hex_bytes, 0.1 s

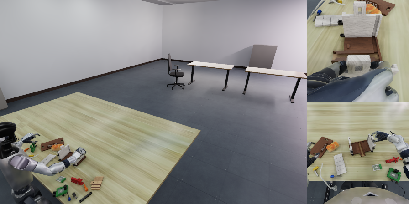R -669 990 1142, -76 57 32, 37 -2 93, 33, tips -3 72 135, -1 119 133, -11 81 86, -26 81 86, -39 85 77. L -1023 891 1207, 62 60 50, 23 -75 62, 43, tips -1 70 136, -1 127 135, 12 82 88, 27 82 88, 40 86 79. Camera 1109, 0 41 91, 100 0 0

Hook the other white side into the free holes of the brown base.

8078067FB7F080C808FFF8008008008008008008008008008008008008008008008008008008008008007D1800800800800800800800800800800800800800800800
